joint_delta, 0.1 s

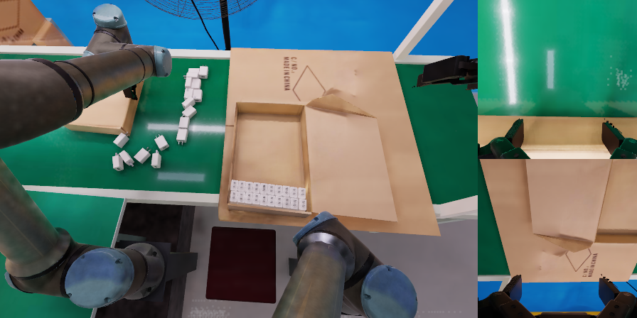R joints 46 -127 111 -95 -70 -40, 377 -356 427, 48 2 -87, -1 100 2, 88. L joints 85 -60 97 -127 -80 -94, 630 436 45, 0 17 -98, -100 0 0, 88. Camera 70 -6 778, 37 4 -93, 6 -100 -2

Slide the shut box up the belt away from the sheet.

L543508489494501544500
